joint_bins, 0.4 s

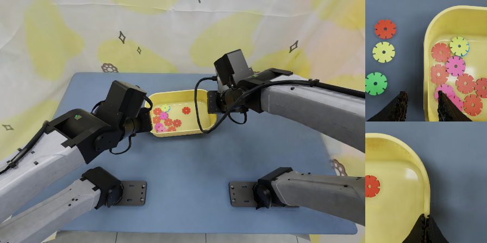R joints 26 79 45 -30 0 21, 278 -93 64, 39 19 -90, 11 -98 -16, 3. L joints -30 51 30 -36 -15 -34, 222 148 83, 57 -5 -82, 9 -99 12, 31. Camera -13 7 538, 44 2 -90, 1 -100 -2

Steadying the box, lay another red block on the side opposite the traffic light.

128 125 128 127 128 128 87 138 149 119 165 131 132 82
